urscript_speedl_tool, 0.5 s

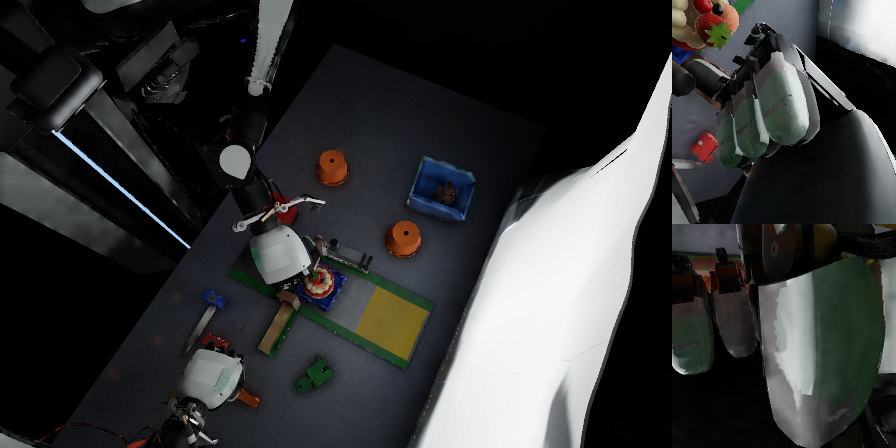R -242 833 2, -44 87 22, -44 0 -90, 22, tips 34 95 72, 35 49 77, 22 75 8, 38 73 -4, 53 71 -16. L -81 753 213, -8 100 -4, 36 0 -93, 16, tips 28 -94 77, 26 -51 79, 19 -74 16, 35 -73 4, 52 -73 -8. Camera 850, 0 93 37, 100 0 0

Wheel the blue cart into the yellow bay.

speedl(in_tool([0.000, 0.000, 0.000, 0.00, 0.00, 0.00]), a=5) # right
rq_move(181) # right
set_thumb([0.000, 0.000, 0.000]) # right
set_index([0.000, 0.000, 0.000]) # right
set_middle([0.000, 0.000, 0.000]) # right
set_ring([0.000, 0.000, 0.000]) # right
set_little([0.000, 0.000, 0.000]) # right
speedl(in_tool([0.120, 0.137, -0.003, 0.02, 0.00, 0.00]), a=5) # left
rq_move(237) # left
set_thumb([0.000, 0.000, 0.000]) # left
set_index([0.000, 0.000, 0.000]) # left
set_middle([0.000, 0.000, 0.000]) # left
set_ring([0.000, 0.000, 0.000]) # left
set_little([0.000, 0.000, 0.000]) # left
